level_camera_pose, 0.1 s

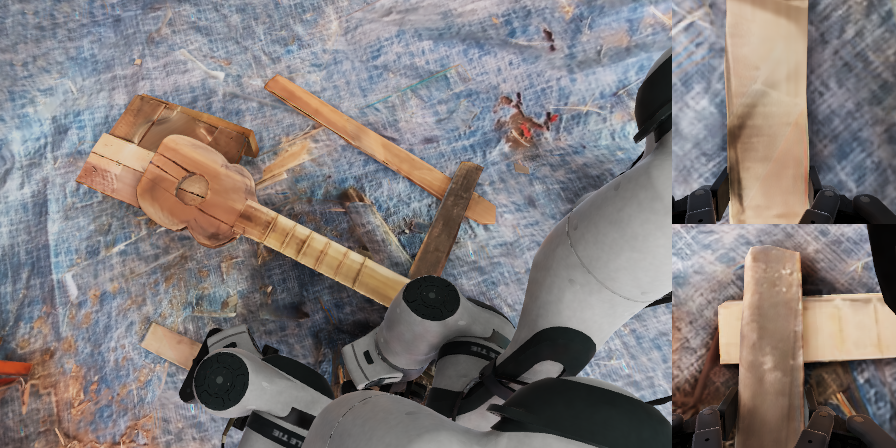R 69 964 5, -15 93 -33, -91 0 42, 55. L -136 989 18, 0 100 0, 39 0 92, 61. Camera 1000, 0 95 32, 100 0 0
R517741251485593467409500542055 L466747255500600500539500592061

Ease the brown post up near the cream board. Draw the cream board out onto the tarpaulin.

R518740252485593467409500542015 L466746255500600500539500592022
